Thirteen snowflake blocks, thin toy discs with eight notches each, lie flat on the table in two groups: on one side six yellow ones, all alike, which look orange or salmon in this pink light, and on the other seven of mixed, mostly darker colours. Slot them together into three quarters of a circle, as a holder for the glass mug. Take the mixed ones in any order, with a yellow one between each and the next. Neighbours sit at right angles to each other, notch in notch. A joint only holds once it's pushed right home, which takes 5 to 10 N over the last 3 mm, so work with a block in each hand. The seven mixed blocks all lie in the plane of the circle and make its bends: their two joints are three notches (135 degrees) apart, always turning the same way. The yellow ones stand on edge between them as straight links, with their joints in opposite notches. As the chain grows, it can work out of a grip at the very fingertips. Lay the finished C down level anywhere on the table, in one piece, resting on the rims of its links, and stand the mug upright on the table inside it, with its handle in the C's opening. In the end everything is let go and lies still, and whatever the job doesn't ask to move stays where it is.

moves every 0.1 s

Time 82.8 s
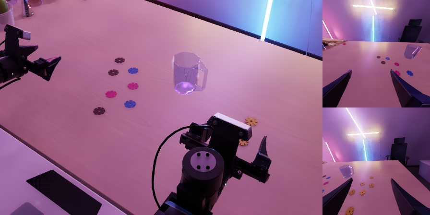C541 R535631384552493585585508449088 L419645472560515579580499440088

R497505507493500504460 L510503498493499504460
R495509514486500508460 L521505495487498508460
R495510517483501510470 L524502496485496509470
R496510517483502510490 L522499498486494508489
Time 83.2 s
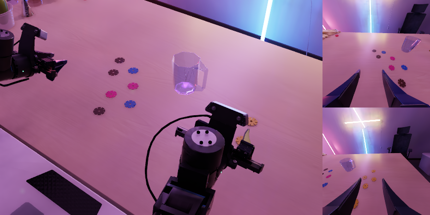C541 R532635390550514586586507449047 L428648468558535573579498438047

R495511517483502511500 L522502498485494509500
R495511517483502511500 L522504497483494510500
R495511516482502511500 L522506496483495510500
R494511516482502511500 L522507495483495510500
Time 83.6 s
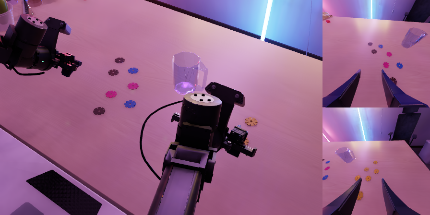C541 R530639397547540579584506447046 L437650466549558565582497442046

R494511516483502512500 L522508494483495510500
R494512516483502512500 L522507494483495511500
R493512516482501512500 L522507493482496511500
R492512516482501511500 L522507492482496511500
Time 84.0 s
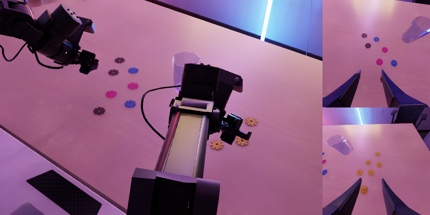C541 R528643404540564566583506444046 L448652464537577552584496446046

R491513516482501512500 L522508491482497511500
R491513515482501512500 L522508490482497512500
R491512515482500512500 L521508490482497512500
R491512514482500512500 L520508490482497512500
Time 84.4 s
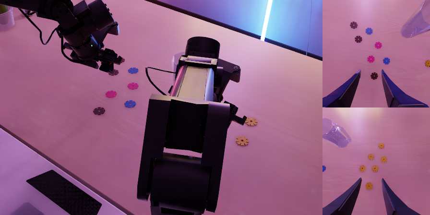C541 R525648411530582549582505443046 L458654462524591534586496450046

R490512514481500512500 L520507490482497513500
R491512513481501512500 L520507490482497513500
R490512513481501512500 L519508490482497513500
R490512512480501512500 L518508489481497513500
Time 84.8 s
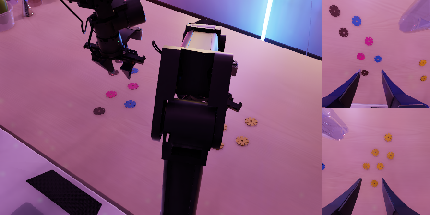C541 R522652418517594529581503442046 L469657458510599514588498452046

R490513511480501512500 L515514490483497512500
R491513510480501512500 L511519491485497511500
R491518508482500511500 L503525493491498508500
R492523507483500510500 L497528496496499504500
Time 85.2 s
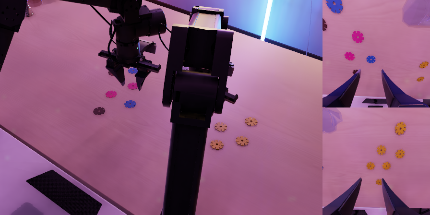C541 R520658425503600507581502441046 L474665456499600498589500455046

R494527501488500507500 L496517499
R497529497494501503500 L498506500
R498517496 L498499500
R499507499 L496499500
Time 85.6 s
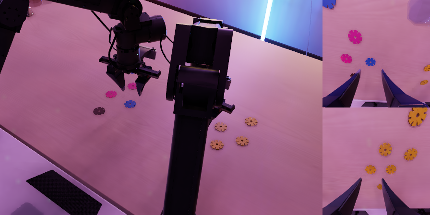C541 R519667425499600500580501440046 L474668456500600498589499455046

L496499500
R499500498 L496499500
R499500497 L496499499
R499500497 L497499500
